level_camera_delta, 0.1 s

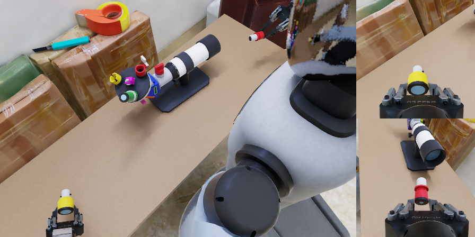R 342 804 876, -69 69 -22, -43 -15 89, 30. L -333 860 203, -34 62 71, 94 29 20, 45. Camera 1415, 0 86 51, 100 0 0

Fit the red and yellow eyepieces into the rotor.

R500500500500500500470 L483495540491521500455
